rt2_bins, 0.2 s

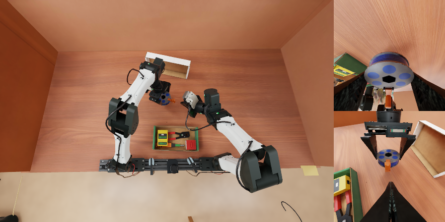R 314 -61 128, 41 72 -56, 87 -49 1, 0. L 364 40 95, -17 -29 -94, 87 -49 0, 83. Camera 39 25 878, 30 0 -95, -1 -100 0

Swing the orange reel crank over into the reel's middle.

0 127 128 128 128 128 129 255 128 128 128 128 128 128 139
